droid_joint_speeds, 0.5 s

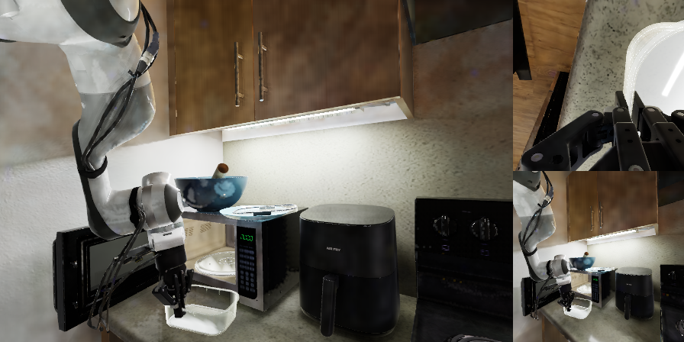R joints 7 18 9 -129 -22 144 124, 510 124 81, 1 -17 -99, 100 1 1, 10. Camera 6 -293 425, 93 37 0, 37 -93 -2

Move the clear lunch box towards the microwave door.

[0.01, 0.00, -0.01, 0.00, 0.01, 0.00, 0.00, 1.00]
